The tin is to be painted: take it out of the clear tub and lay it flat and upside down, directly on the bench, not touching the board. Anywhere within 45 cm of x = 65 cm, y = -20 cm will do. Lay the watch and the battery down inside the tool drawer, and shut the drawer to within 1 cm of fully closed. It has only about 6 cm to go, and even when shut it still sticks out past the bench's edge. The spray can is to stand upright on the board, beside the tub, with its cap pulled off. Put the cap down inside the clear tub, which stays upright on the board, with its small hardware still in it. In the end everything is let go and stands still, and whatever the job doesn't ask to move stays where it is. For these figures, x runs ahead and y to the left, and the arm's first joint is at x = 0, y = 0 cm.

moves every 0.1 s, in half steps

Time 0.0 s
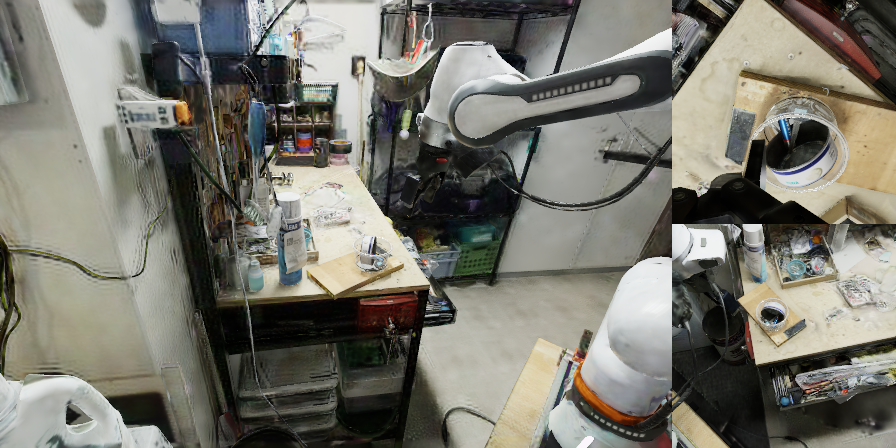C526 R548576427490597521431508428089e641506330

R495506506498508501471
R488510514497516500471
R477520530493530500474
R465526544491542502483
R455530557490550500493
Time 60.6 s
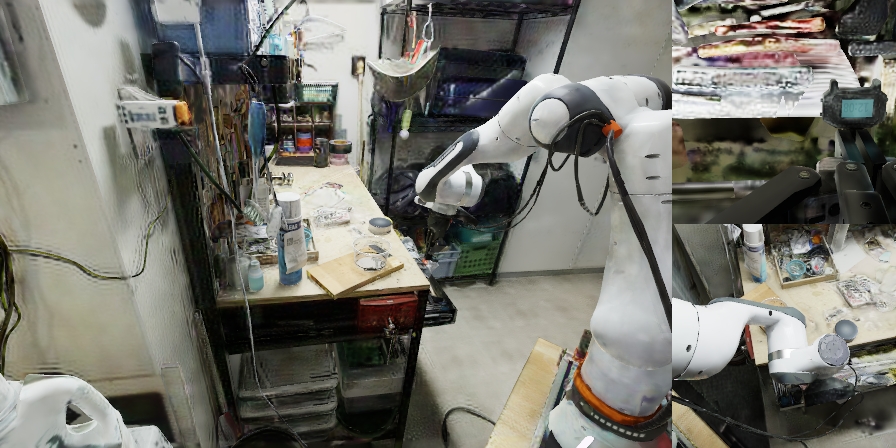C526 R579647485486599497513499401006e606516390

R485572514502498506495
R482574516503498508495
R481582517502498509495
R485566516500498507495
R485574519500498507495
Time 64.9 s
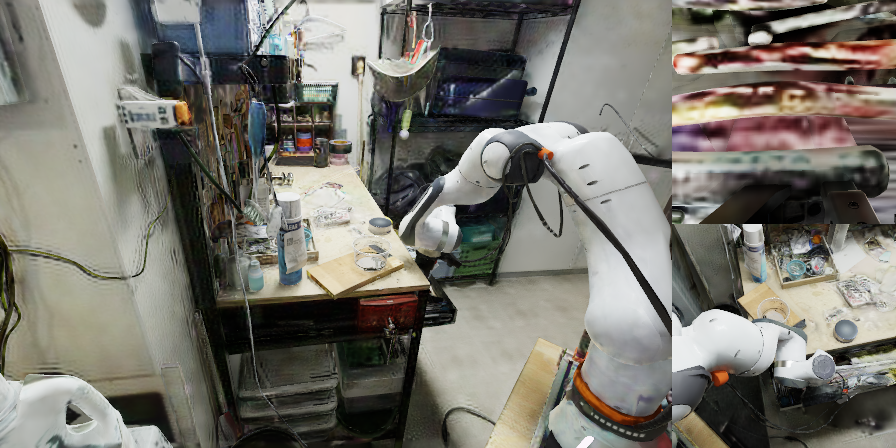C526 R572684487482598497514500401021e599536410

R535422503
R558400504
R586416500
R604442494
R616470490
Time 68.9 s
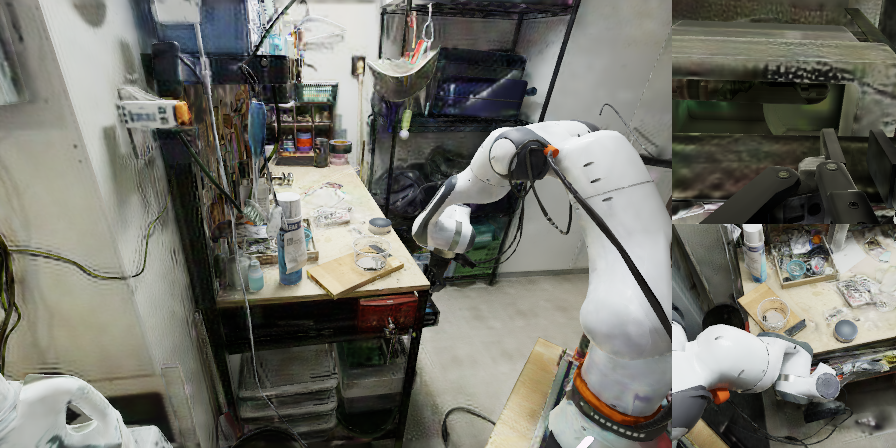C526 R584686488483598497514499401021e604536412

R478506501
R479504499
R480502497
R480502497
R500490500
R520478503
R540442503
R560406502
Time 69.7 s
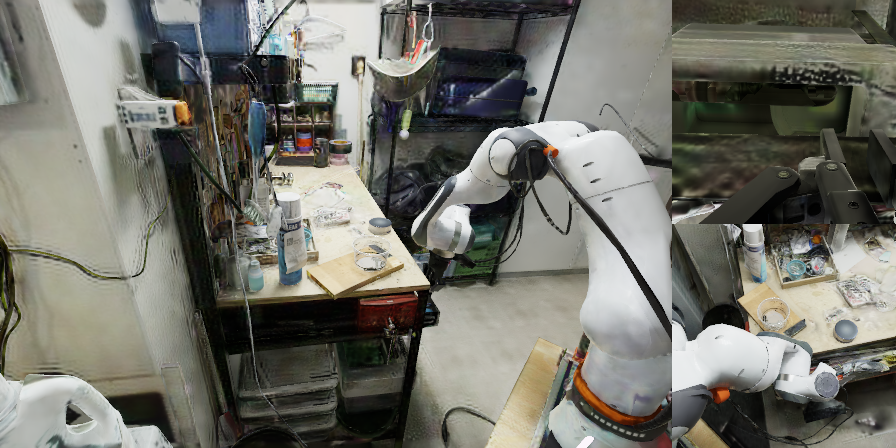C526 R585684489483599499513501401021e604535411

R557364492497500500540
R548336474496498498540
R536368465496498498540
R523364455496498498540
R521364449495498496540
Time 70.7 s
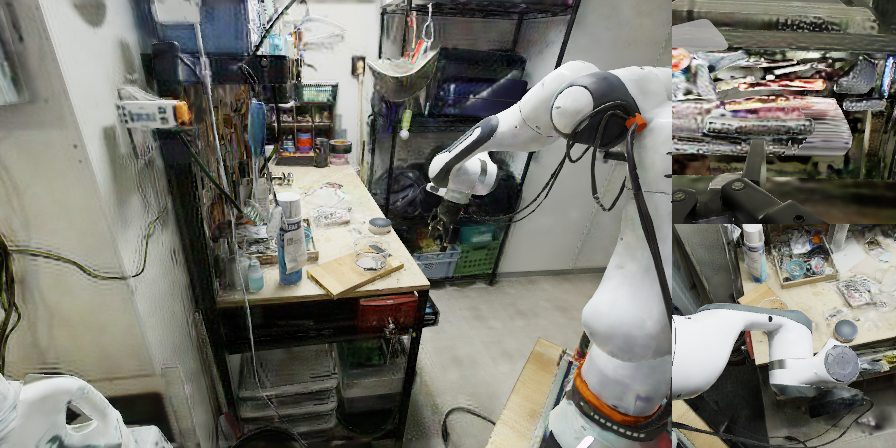C526 R584633486480598499514502401089e614511385

R500354444493498498500
R483370445494496499500
R468384449494494502500
R449398453492492503500
R433408455492492506500
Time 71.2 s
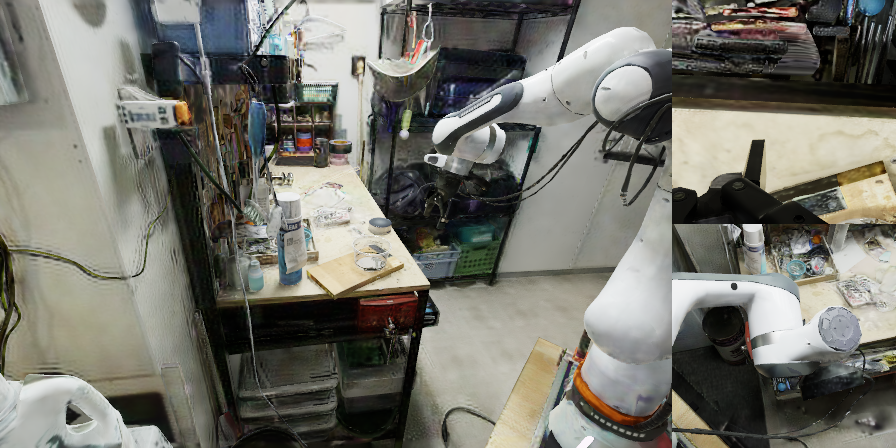C526 R574610479476597496518501402089e617506372

R427428460492492506500
R426444466492492509500
R429456469490492510500
R454470479492494509500
R455470481492496509500
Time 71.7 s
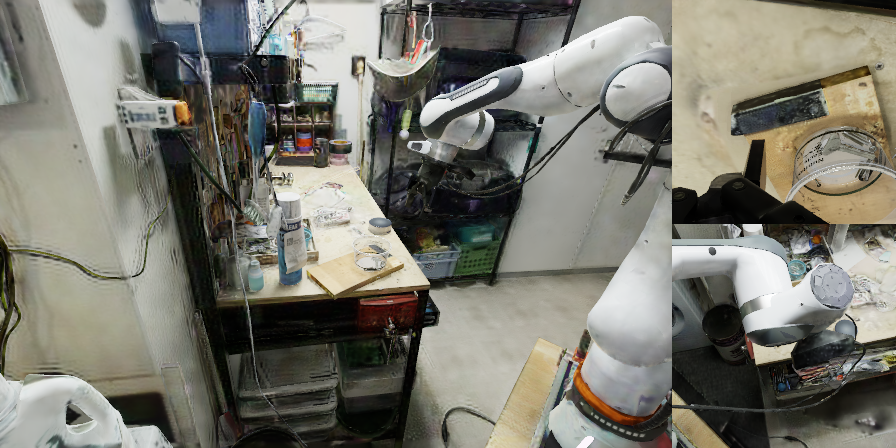C526 R558600473470595492525499403089e617505369

R449468483492494509500
R437466480492492509500
R451472485493494508500
R446472486493494508500
R445474487492494509500
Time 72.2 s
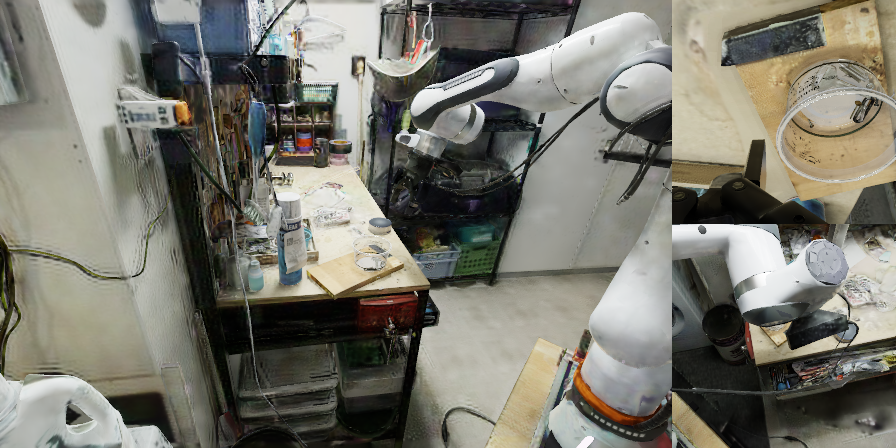C526 R545594468465593488530499405089e615505369

R435470487492492509500
R450476490492494506500
R446474491492494506500
R443472491490494507500
R433468488490492510500
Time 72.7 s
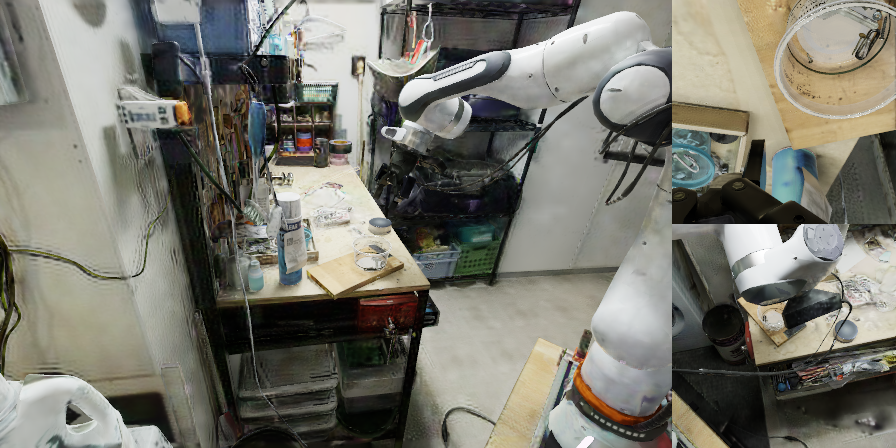C526 R531589464460590484535499406089e613506370

R450476493492494506500
R445476494493494508500
R441474492493494508500
R432468489492492509500
R448474494492494506500
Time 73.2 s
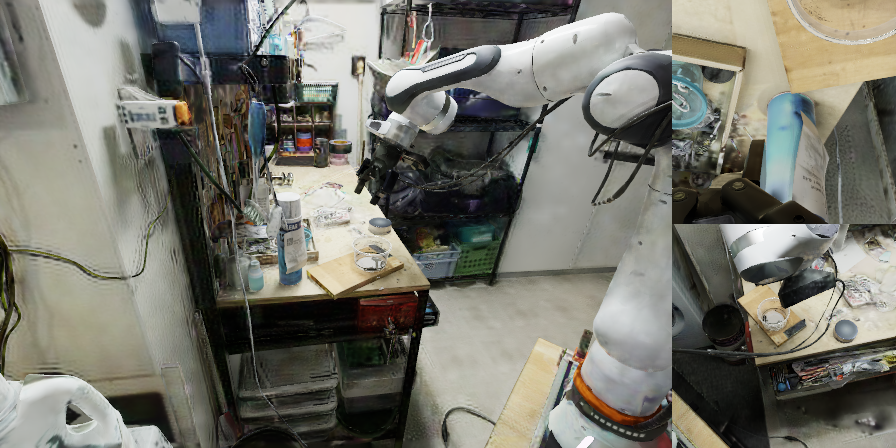C526 R517584460455587480540499408089e609507373

R446474496492494506500
R442474496490494507500
R432470494492492509500
R448476497492494506500
R444474495492492506500
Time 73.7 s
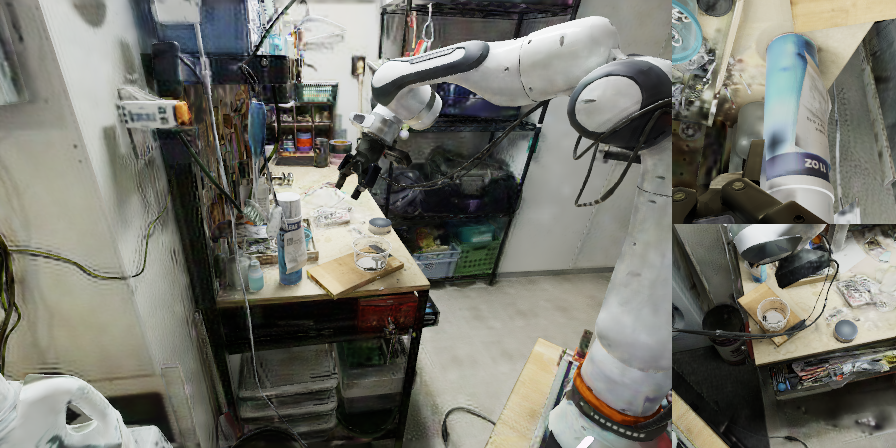C526 R504578456451583475545500411089e606509376

R441472495493492508500
R431468495492492509500
R446476498492494506500
R444476500492494506500
R446478501492494506500
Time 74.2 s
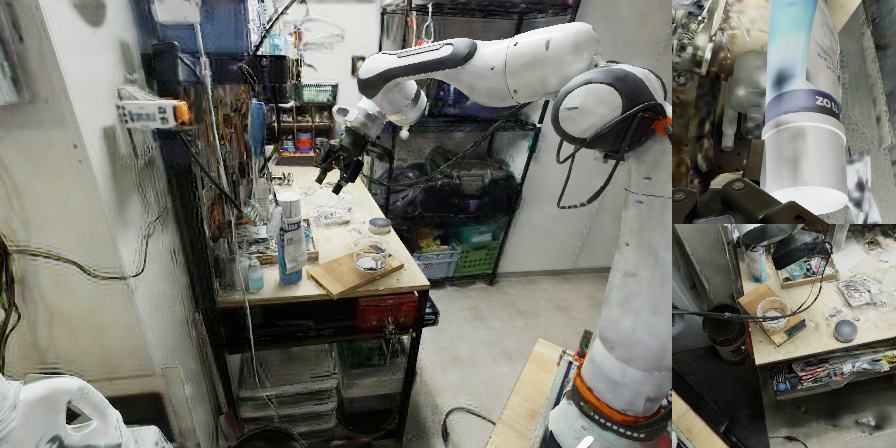C526 R491573453447579470549500413089e601512379

R448476502493494508500
R454478502494494505500
R464482505495494504500
R473486508494496502500
R480490510
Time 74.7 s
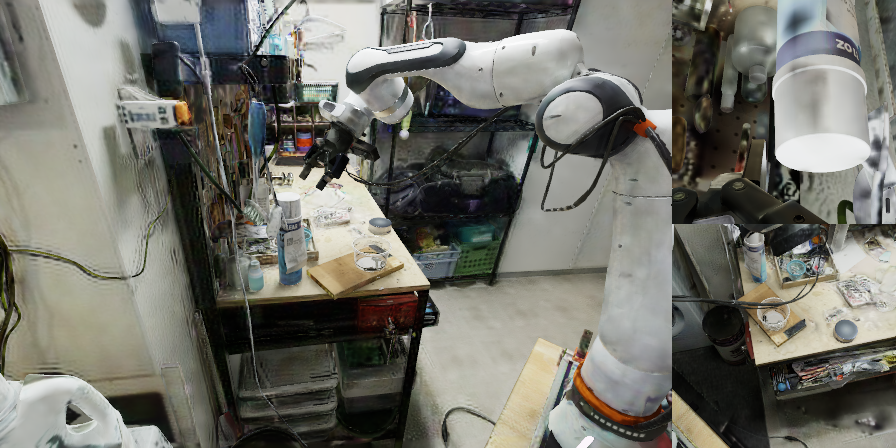C526 R481569450444576466553501415089e598514382

R486492511496498501500
R490492510
R492492509496498501500
R492492509
R493494510
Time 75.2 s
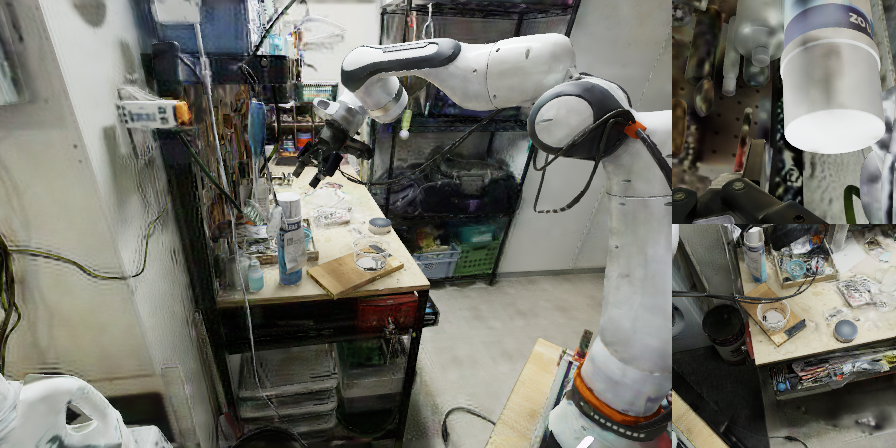C526 R477568449443575465554501416089e596516384

R498496511
R504500512
R510500513
R512502513
R512502513
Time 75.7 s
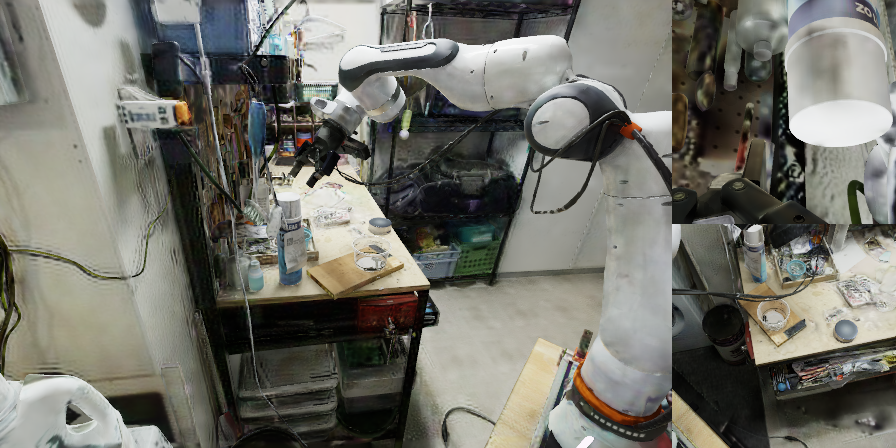C526 R476567449443574465554501416089e595517385

R512502513
R512502513
R512502513
R508502511
R505500506
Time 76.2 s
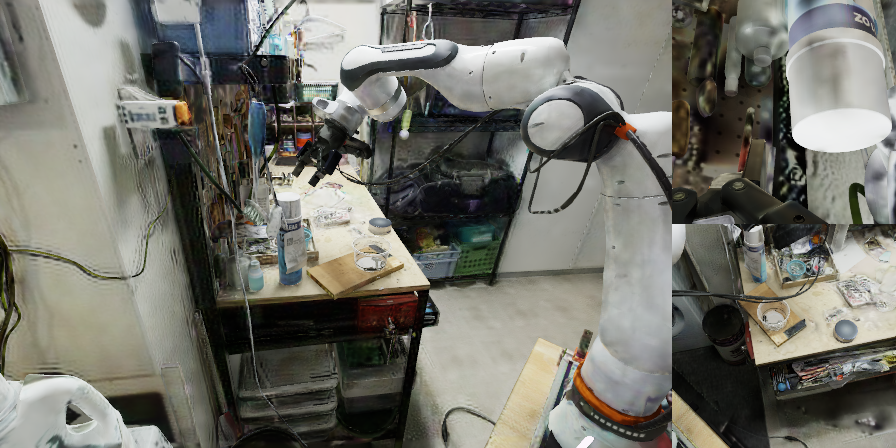C526 R477568451444574464554499416089e595517386

hold
hold
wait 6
R494510492
R488518487
R476532478
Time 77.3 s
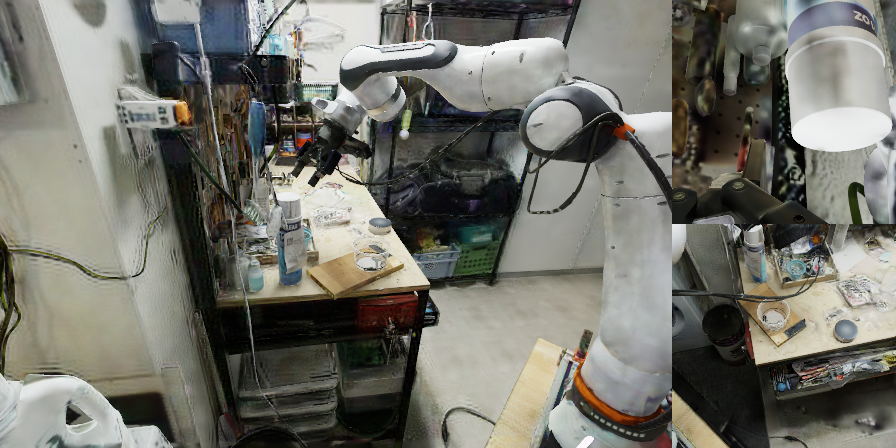C526 R476568450444574463554499416089e594518386

R469544476
R470544480
R471542485
R477536490
R480530493
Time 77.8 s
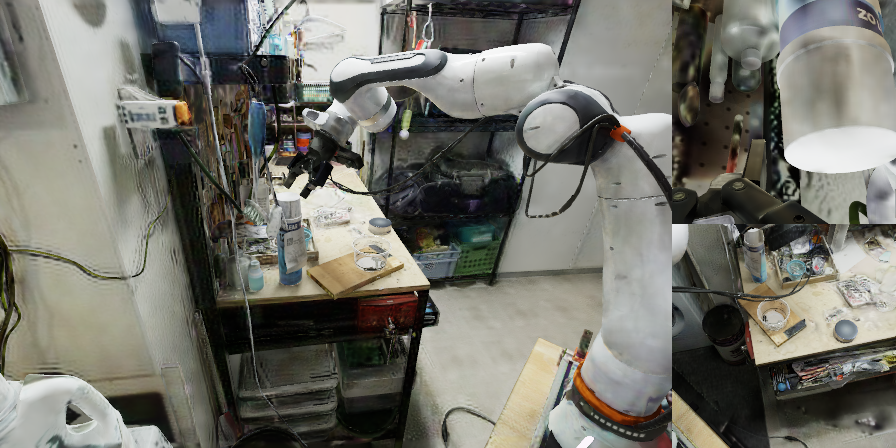C526 R471574446445575462555498417089e592519386

R484526495
R485524496
R488522497
R488522497
R489520498
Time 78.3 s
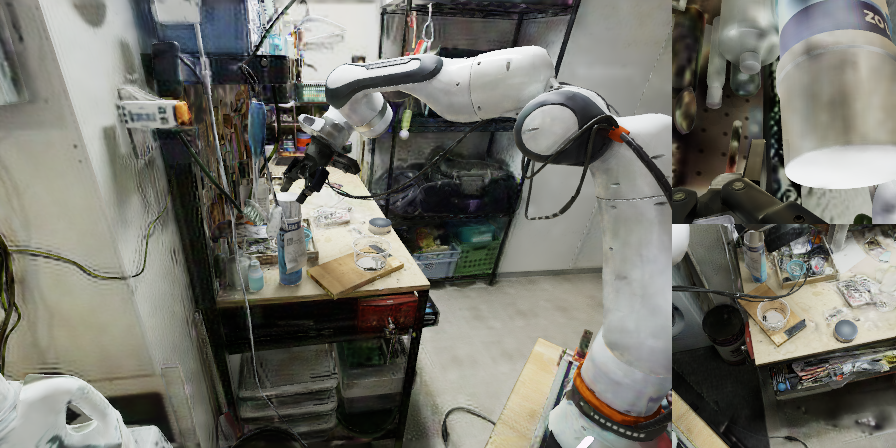C526 R469577444445575462555498417089e591519386

R490518500
R490516500
R493514500
R494510502
R495510504
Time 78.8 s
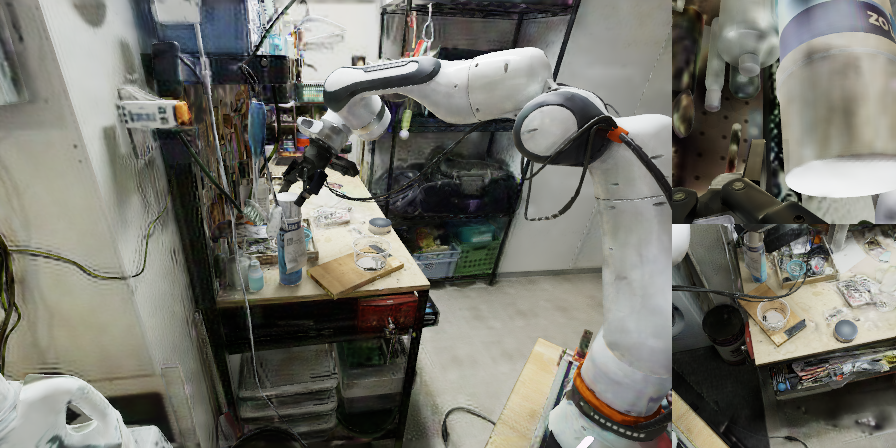C526 R468578444445575462555498416089e591519386

R495508504
R495508504504502505460
R498508501502502503460
R500504500502500503460
R503500498501498502460
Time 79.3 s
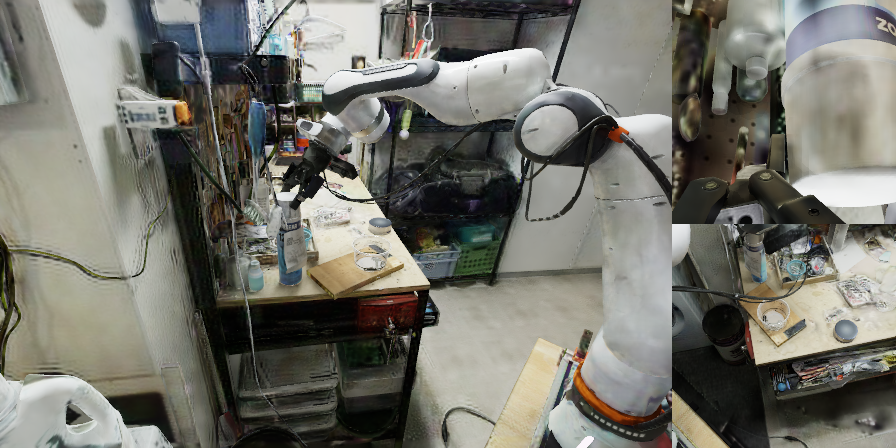C526 R467580444444575464554499416071e591519385

R504498499501498502460
R504498499501498502460
R504498499501498502460
R504498499
R503498500
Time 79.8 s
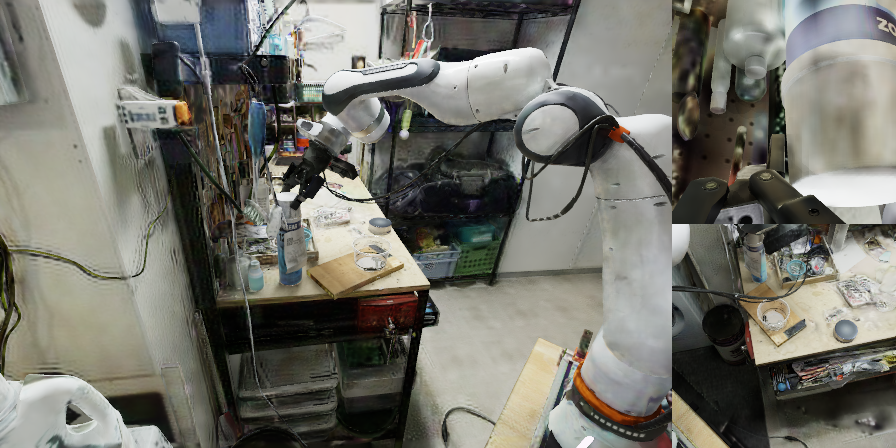C526 R468580444444575464554500416071e591519385

hold
hold
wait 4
R500490500
R499484498
R499468498
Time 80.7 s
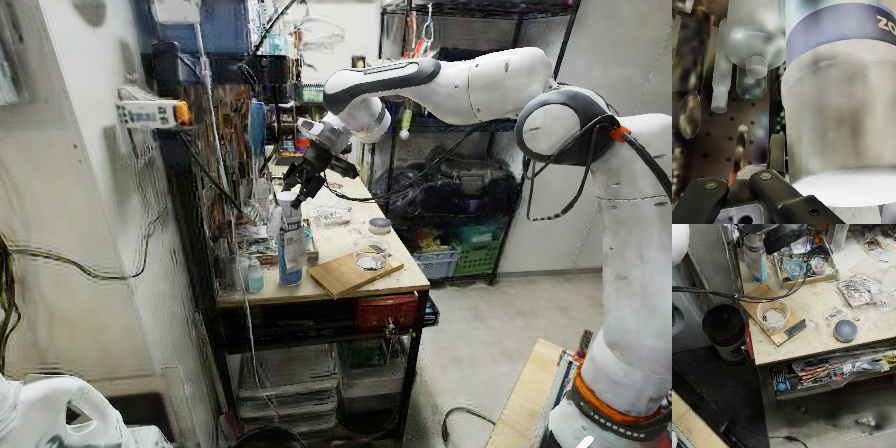C526 R468579444444575464554500416071e591519385

R499454498
R499436498
R499424498
R502416499
R504416499
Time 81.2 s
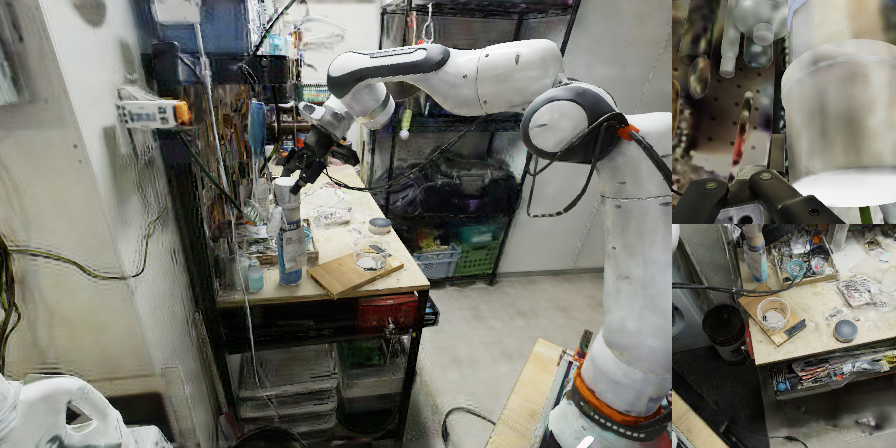C526 R468568445442574465554503416071e593518384

R523428507496500495490
R542440516495500494490
R569466521497500492490
R587486519496500491490
R598502516497500492490
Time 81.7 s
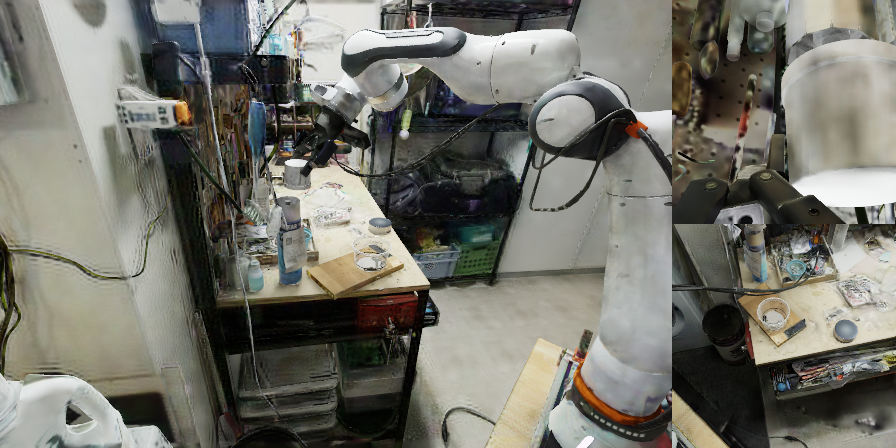C526 R476559449442573465553502415071e596516383

R578510504497498492490
R582516498498498494490
R584520494496496495490
R595522496498496497490
R578516494
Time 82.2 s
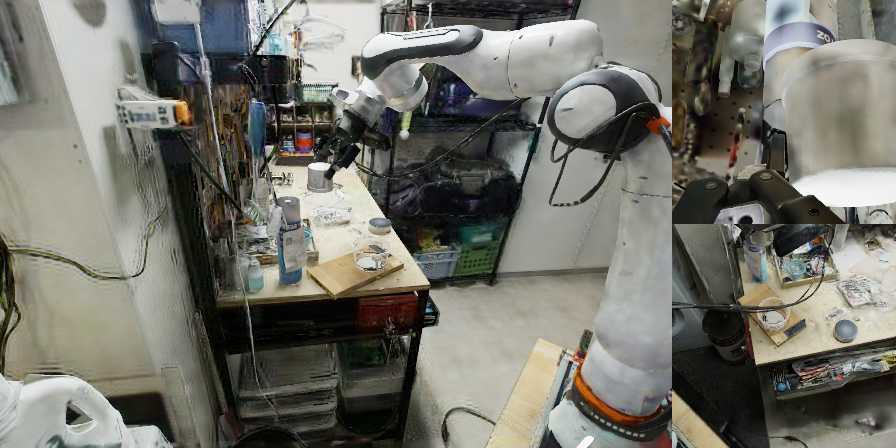C526 R490563452443575466553502415071e602512380

R579522495
R579530495
R585540496494498499490
R566530495494498499490
R565534496
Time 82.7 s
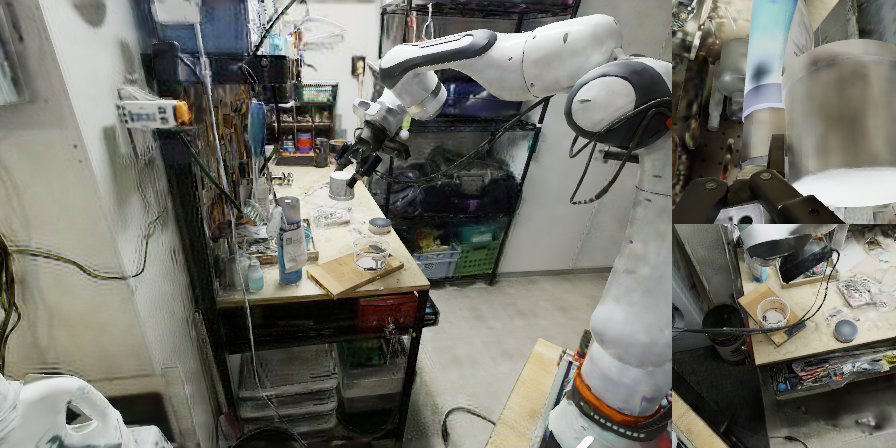C526 R504569454443575466553502415071e607509377

R565540496
R572548498
R559538498
R558540501
R560542502
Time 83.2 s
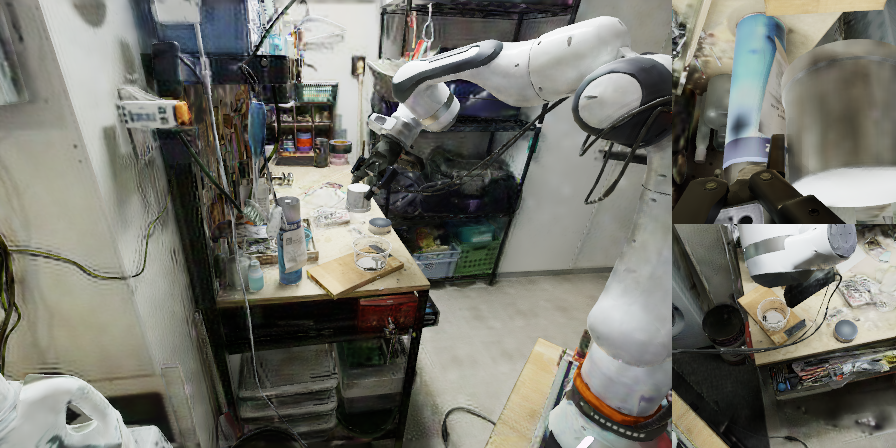C526 R515579455444575465554500416071e610508376

R565548506
R552538506
R539546505
R524550502
R517552499
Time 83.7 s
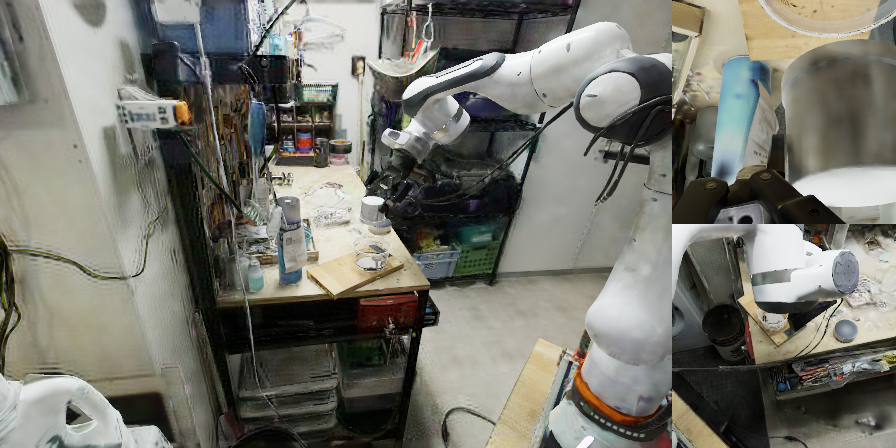C526 R525589456444574464554500416071e612508376

R513548500
R508538504
R503530508
R499526508
R494522509
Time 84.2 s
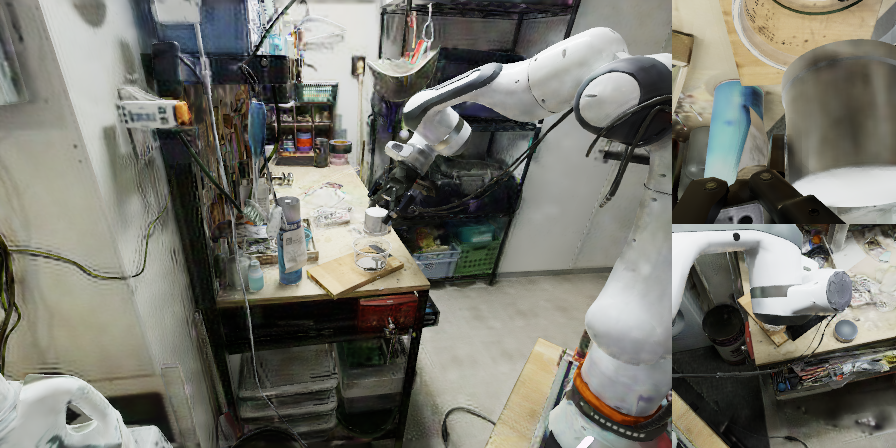C526 R527596456444575464554500416071e612508376

R493522510
R493522510
R491522512
R490520510
R490514510
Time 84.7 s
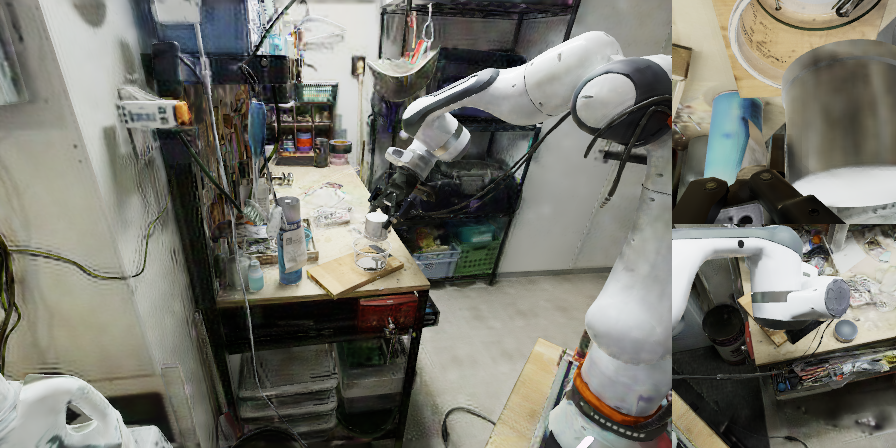C526 R528600456444575464554500416071e611508377

R490508510
R490504510
R488502511
R490500510
R490500510
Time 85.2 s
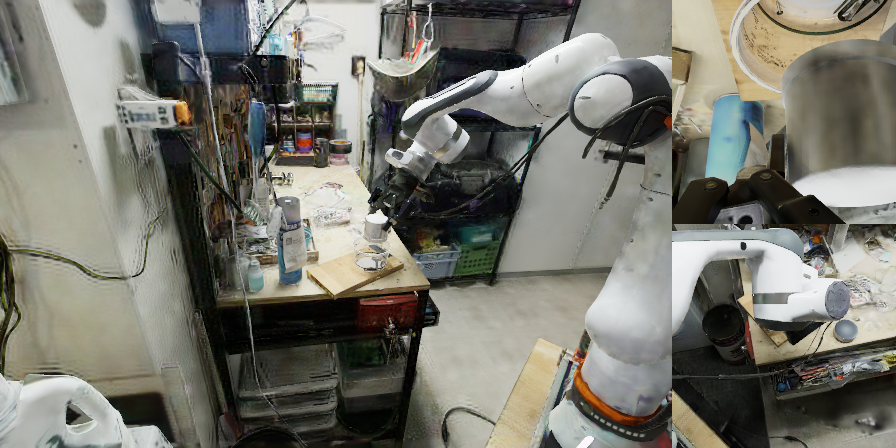C526 R527601456443574464554500416071e611508377

R490498507
R494498505
R497498502
hold
hold
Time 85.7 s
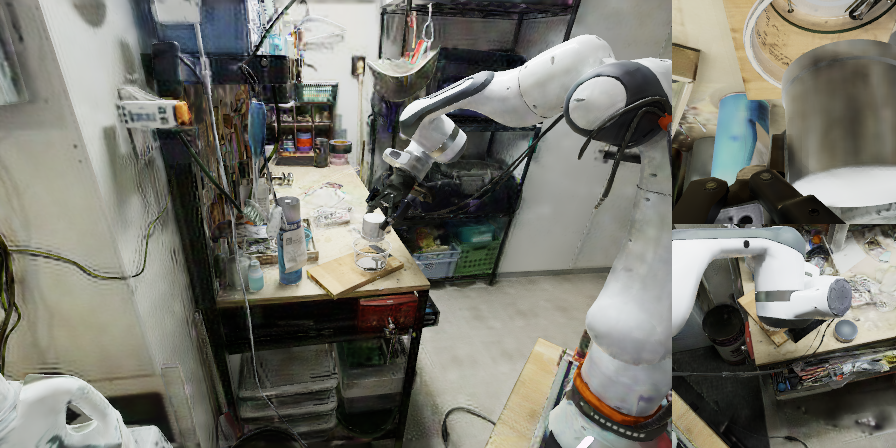C526 R526601457443574464554501416071e610509379

R502498496
R502498496
R502498496
R502498496
R502498496
R502498496
R502498496
R502498496
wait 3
R496510498
R492524496
R489550496
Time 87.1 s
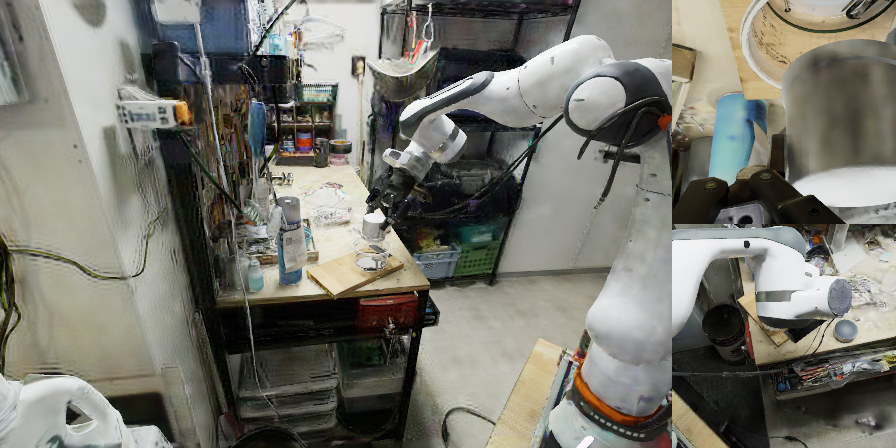C526 R526601457444574463554500416071e610509379

R489570496
R490568500
R492568503
R494560505
R495554506507500502490
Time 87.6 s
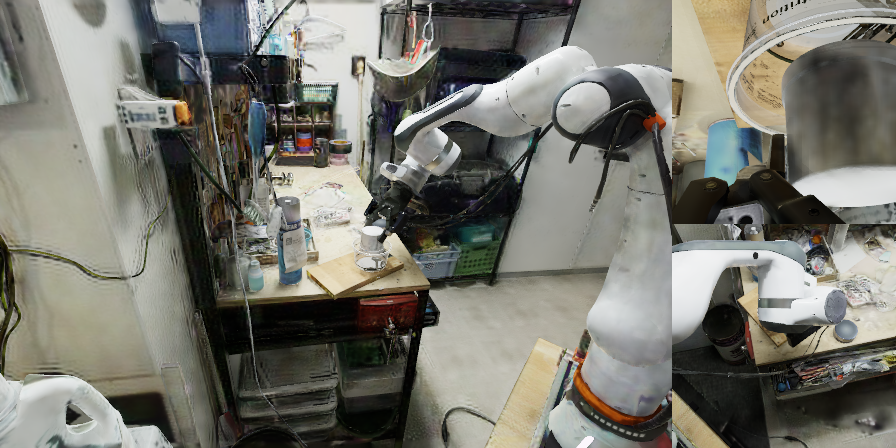C526 R525611455445574462554497416071e608511382

R496548505507500502490
R496538505507500502490
R496534505507500502490
R495532504507500502490
R495532504507500502490
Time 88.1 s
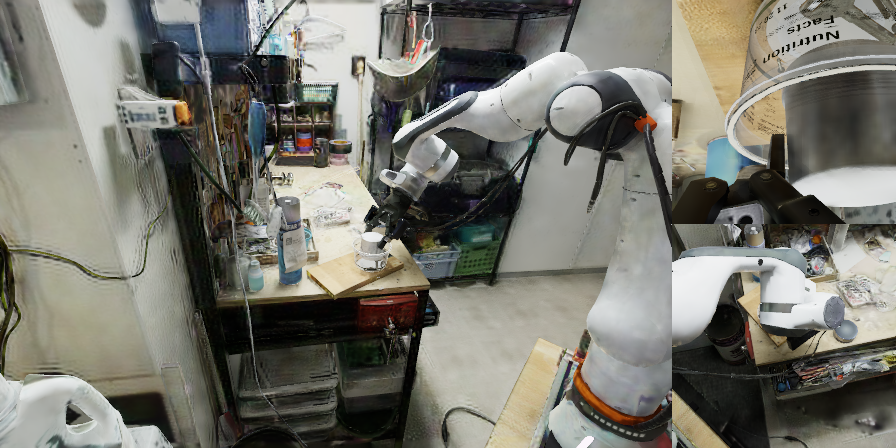C526 R525616456445574461554496416071e607512384

R495534504508498504490
R495528504508498504490
R495528504507500502490
R495526504507500502490
R495522504507500502490
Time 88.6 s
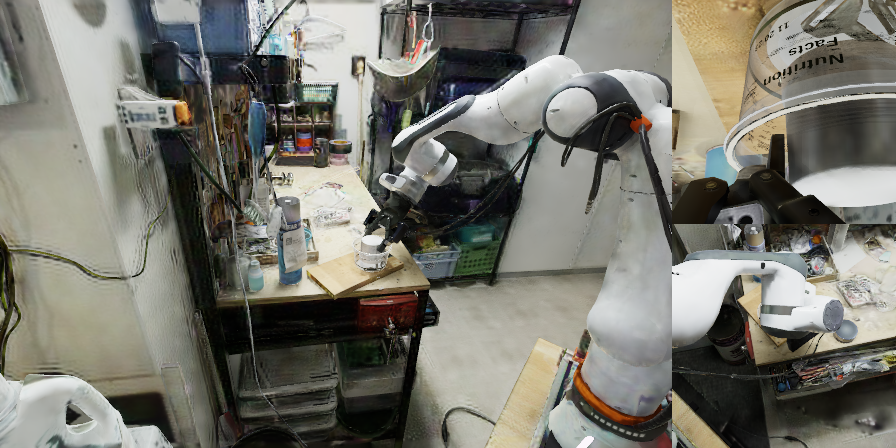C526 R525618456445574461554496416071e606513385

R495520504507500502490
R495518504507500502514
R495516504508500501506
R497512502507500502506
R498508501
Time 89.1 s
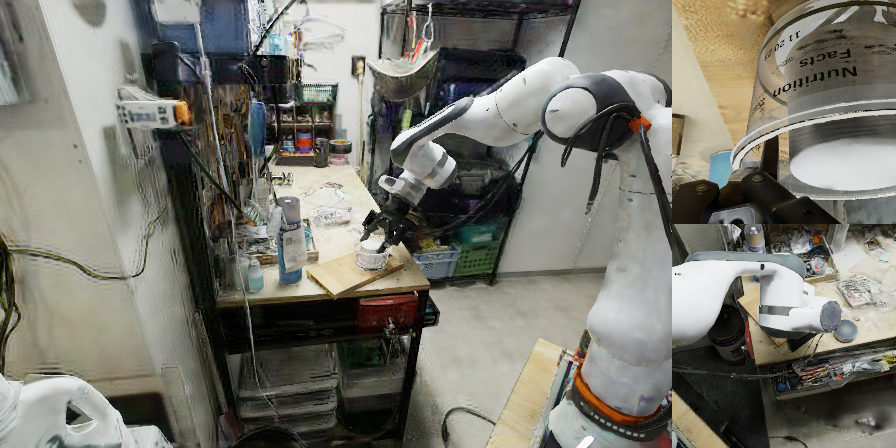C526 R524620456444574463554499416076e606513385

R502504499
hold
R503496500
R503496500
R503496500
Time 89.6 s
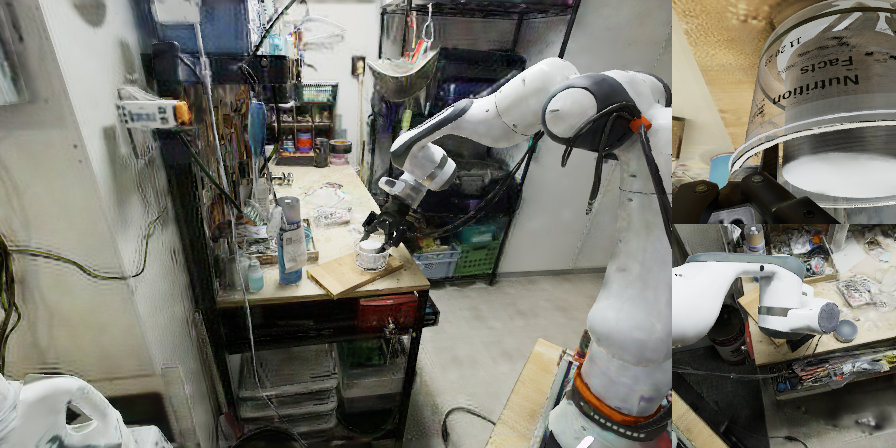C526 R524621456444574464554500416076e606513385

R503496500
R502496499
R502496499
R500496497
R500496497
R500496497
hold
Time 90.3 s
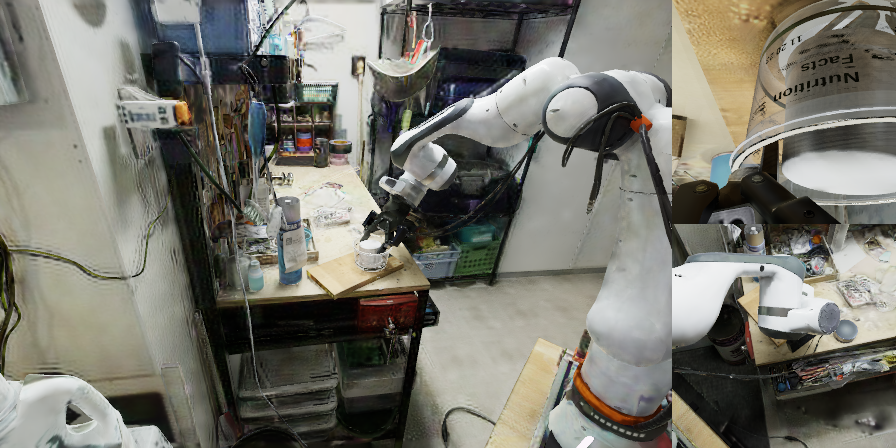C526 R525621456443574464554500416076e606513385

hold
R500484497
R502468499
R498434497
R495406496
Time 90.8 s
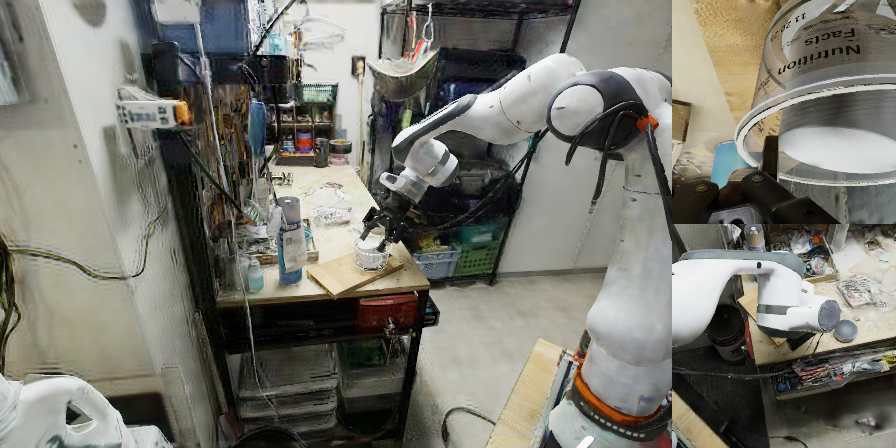C526 R524616456443574465554502416076e607512383

R478382494
R462370493496500495500
R444366492495498494500
R433368491496498491500
R418380492497498490500
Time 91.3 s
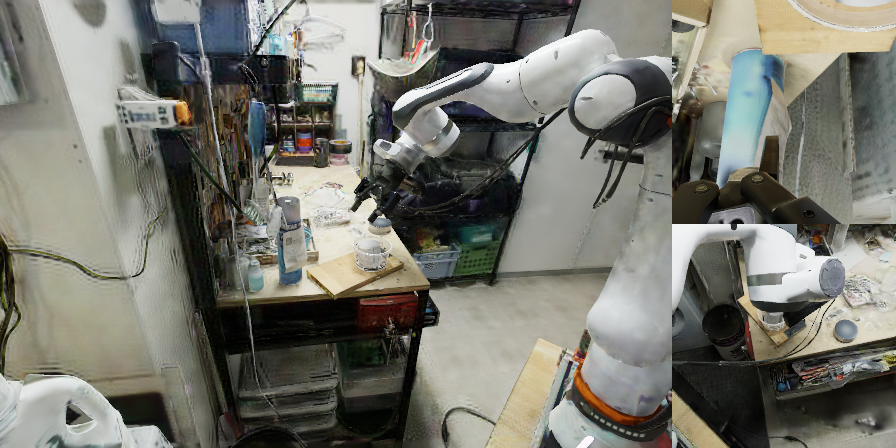C526 R515591455440572465553503415076e609509377

R410392493497498490500
R409418496497498490512
R410442498497498490512
R414462503497498490510
R412482507494498489500
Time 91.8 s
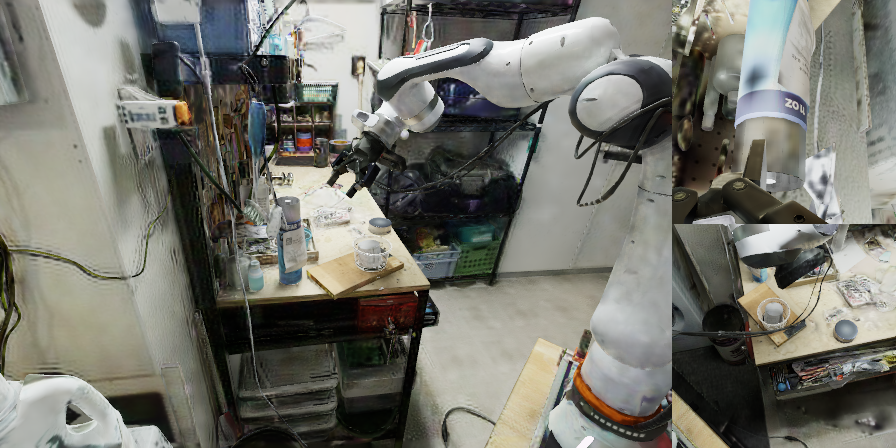C526 R499574451440572466554504416088e606509376

R414492510494498489500
R421500512494498489500
R432504514497500490500
R442506514497500490500
R452506513498500491500
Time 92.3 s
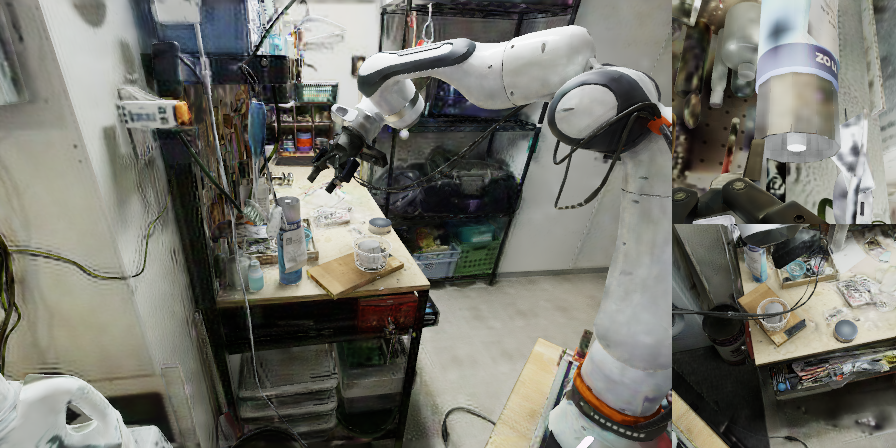C526 R486571450441572464554502416088e601512381

R461506515500500490500
R466508515500500490500
R471510515500500490500
R472510513500500490500
R471512512500500490500
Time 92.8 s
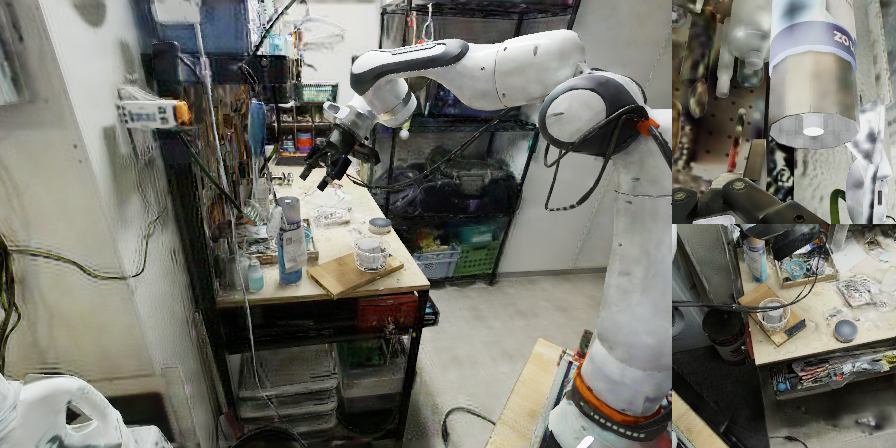C526 R482569450441572464554503416088e599514382

R471512512500500490500
R478514511498502491500
R484516512498502491500
R490516513500502490500
R491516514500502490500
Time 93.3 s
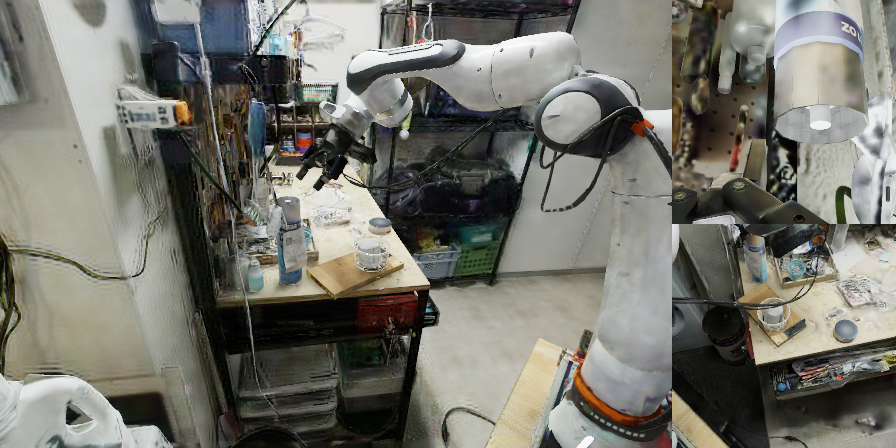C526 R480569449441572464554502416088e598515383

R491514514500500490500
R490516513500500490500
R490514510500500493500
R493510508
R499502506
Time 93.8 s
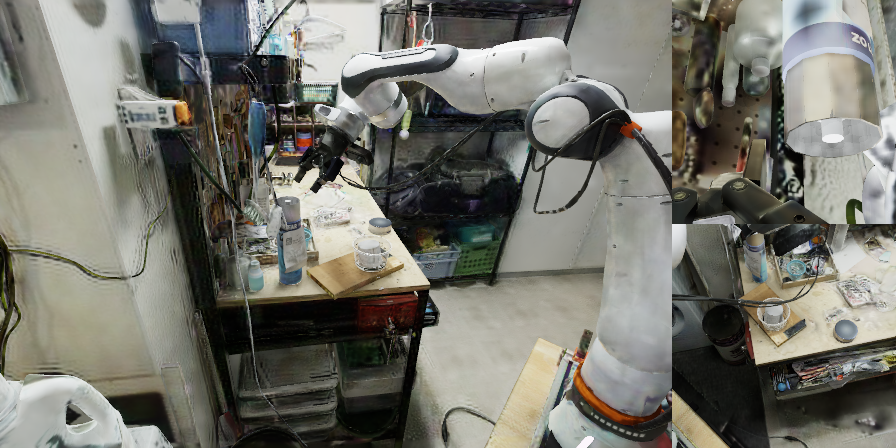C526 R478572451443574464554500416088e596517385

R502498503
R506494501
R504494499
R503498498
R504500495
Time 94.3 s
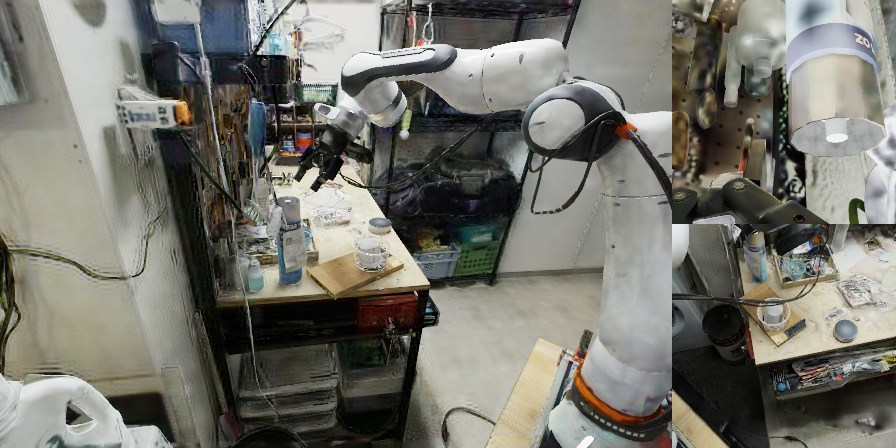C526 R478571451444574464554500416088e595517386

R504500495
R504500495
R505500496
R505500496
R505500496
R505500496
R505500496
R503500498
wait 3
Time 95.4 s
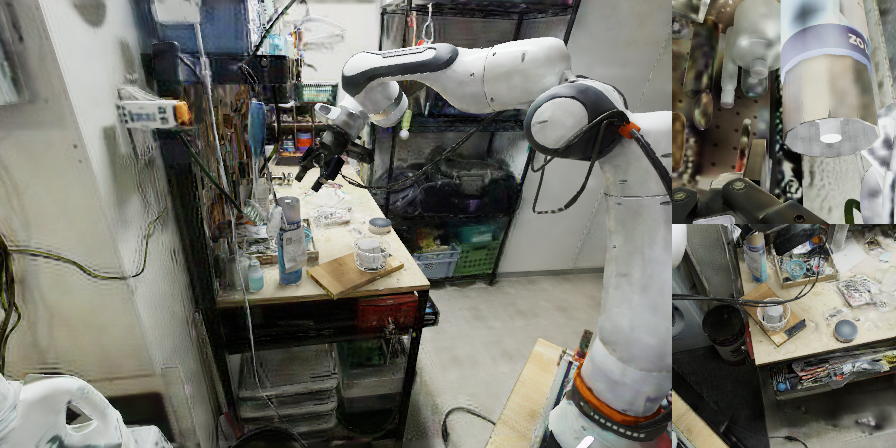C526 R479571451444575464554500416088e596517385

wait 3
R489508498
R481518495
R468534487
R455544484
R454542485
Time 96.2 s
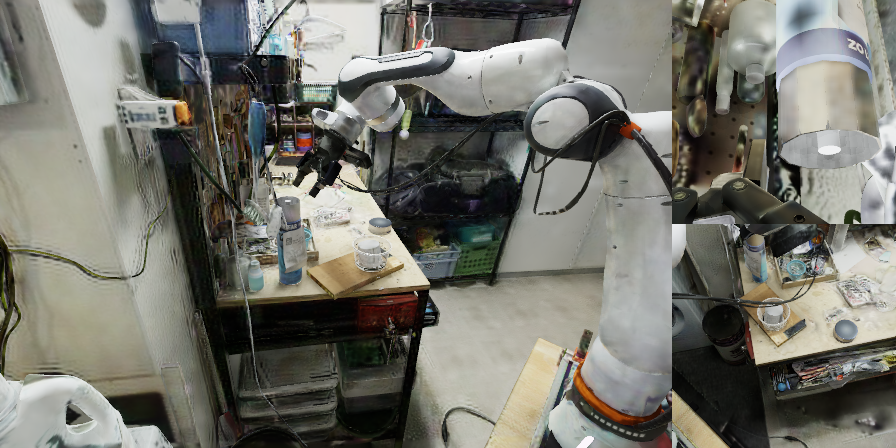C526 R476575448445575464554499416088e595517385

R455542487
R458536491
R464532495
R468526497
R472522499
